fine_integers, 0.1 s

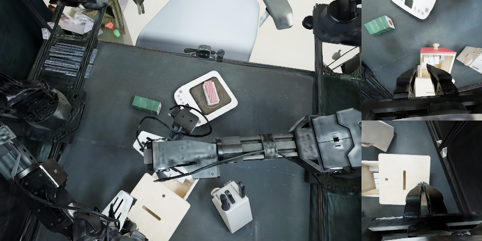R 291 -105 121, 17 46 -87, 93 -36 -1, 0. L 101 -56 133, -14 -1 -99, 35 94 -5, 22. Camera 178 -6 745, -29 -4 -96, -16 99 0
29136,-10509,12069,-23017,-15714,-5936,0,10094,-5637,13272,-5374,-29599,453,2225

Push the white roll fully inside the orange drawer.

29062,-10982,11209,-23172,-15864,-5549,0,11256,-7420,11982,-6394,-29365,1210,2990
